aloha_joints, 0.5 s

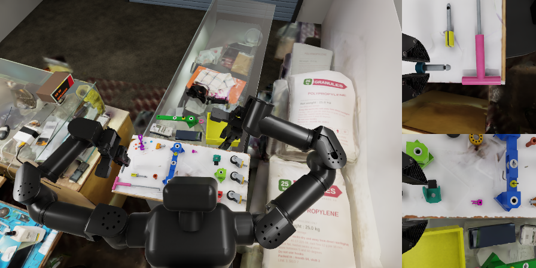R joints -117 -53 94 -119 -64 72 47, 417 -143 138, 7 30 -95, 98 -17 1, 52. L joints -87 76 -80 -107 -11 -70 -82, 353 323 53, 9 -1 -100, 20 98 1, 16. Camera -159 -7 1091, 55 -3 -84, -2 -100 3
[-1.519, 1.330, -1.405, -1.874, -0.193, -1.227, -1.432, 0.16, -2.047, -0.927, 1.632, -2.080, -1.117, 1.254, 0.821, 0.50]

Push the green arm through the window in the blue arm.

[-1.585, 1.212, -1.429, -1.789, -0.066, -1.125, -1.557, 0.00, -1.925, -0.877, 1.640, -1.885, -1.088, 1.035, 0.795, 0.49]
